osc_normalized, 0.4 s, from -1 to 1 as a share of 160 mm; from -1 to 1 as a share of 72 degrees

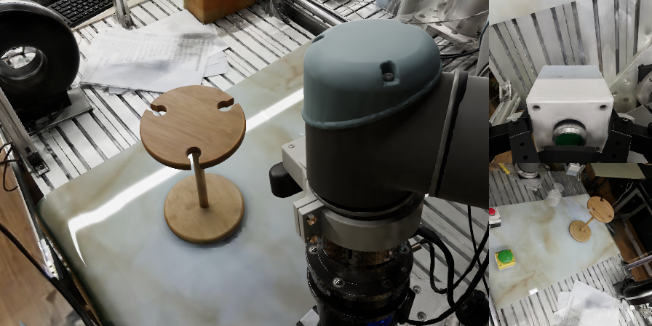R 130 222 180, -25 2 -97, -22 -97 3, 71. Camera 130 396 709, 45 -40 -80, -65 -76 1

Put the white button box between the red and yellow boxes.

[0.475, -0.535, 0.072, 0.010, -0.027, -0.074, 0.31]
